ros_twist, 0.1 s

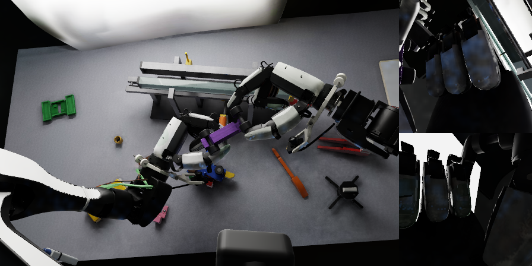R 347 21 259, -47 79 38, -86 -52 1, 46, tips 47 108 71, 50 38 77, 23 76 8, 36 74 -7, 49 74 -22. L 322 53 190, 4 -86 50, 100 5 0, 10, tips 27 -96 61, 26 -60 64, 13 -81 3, 28 -79 -10, 44 -78 -23. Camera 142 22 852, 28 12 -95, 7 -99 -11

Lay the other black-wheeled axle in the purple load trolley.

right_twist: {linear: {x: -0.017, y: 0.015, z: -0.003}, angular: {x: 0.02, y: 0.05, z: 0.06}}
right_gripper: {position: 0.000}
right_thumb: {thumb_x: 0.000, thumb_y: 0.000, thumb_z: 0.000}
right_index: {index_x: 0.000, index_y: 0.000, index_z: 0.000}
right_middle: {middle_x: 0.000, middle_y: 0.000, middle_z: 0.000}
right_ring: {ring_x: 0.000, ring_y: 0.000, ring_z: 0.000}
right_little: {little_x: 0.000, little_y: 0.000, little_z: 0.000}
left_twist: {linear: {x: 0.000, y: 0.000, z: 0.000}, angular: {x: 0.00, y: 0.00, z: 0.00}}
left_gripper: {position: 0.000}
left_thumb: {thumb_x: 0.000, thumb_y: 0.000, thumb_z: 0.000}
left_index: {index_x: 0.000, index_y: 0.000, index_z: 0.000}
left_middle: {middle_x: 0.000, middle_y: 0.000, middle_z: 0.000}
left_ring: {ring_x: 0.000, ring_y: 0.000, ring_z: 0.000}
left_little: {little_x: 0.000, little_y: 0.000, little_z: 0.000}
